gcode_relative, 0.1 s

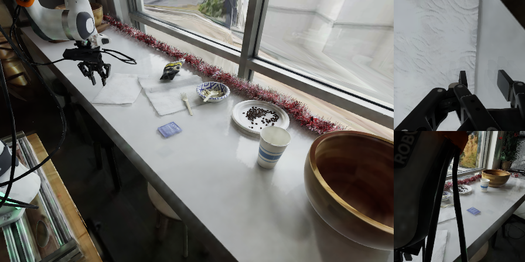R 412 411 36, -3 1 -100, -71 71 3, 43. Camera 144 -539 536, 51 54 -67, 74 -67 2

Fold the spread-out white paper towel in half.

G91 G1 X-0.6 Y0.1 Z0.0 A-0.2 B0.0 C0.1 S43.0
